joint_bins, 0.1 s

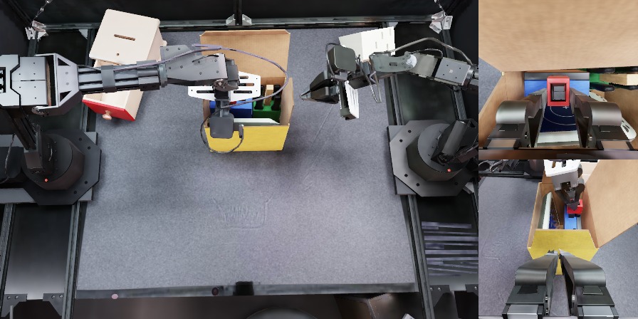R joints -32 -33 50 56 32 -72, 94 -135 218, 0 82 -58, 100 2 1, 0. L joints 9 16 -7 14 76 99, 130 30 163, 24 -6 -97, -4 -100 5, 27. Camera -285 9 1010, 29 0 -96, -2 -100 -1

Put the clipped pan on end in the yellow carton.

128 128 128 128 128 128 2 128 128 128 128 128 128 0
